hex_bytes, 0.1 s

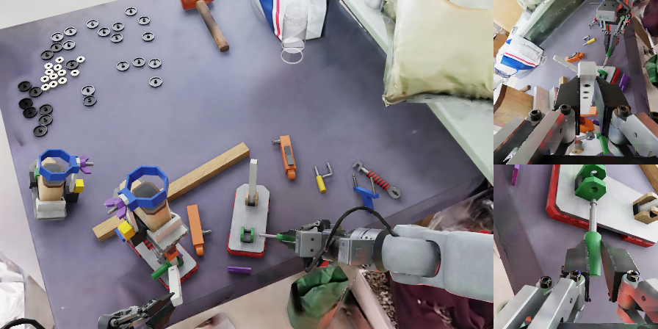R 79 991 462, -68 62 40, 6 -49 87, 14. L -117 777 256, 60 36 72, 32 71 -63, 15. Camera 1030, 0 84 55, 100 0 0

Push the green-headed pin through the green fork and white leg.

800800800800800800FFF80A7EE89884F7C9740FF7
